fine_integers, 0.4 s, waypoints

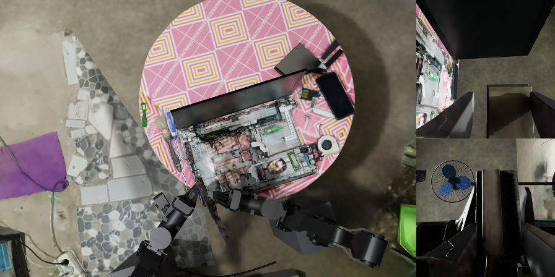R 217 -12 186, 52 85 -1, -1 -1 -100, 27. L 250 17 180, 62 -78 -5, 2 -5 100, 40. Camera 227 -12 1511, 11 -3 -99, -31 -95 0
21678,-1153,18610,-15407,4391,-4285,2741,24953,1677,18017,15621,5294,5298,3951

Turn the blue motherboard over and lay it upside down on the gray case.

21762,-1154,18315,-15315,4359,-4228,0,24988,1690,18249,15562,5279,5241,0
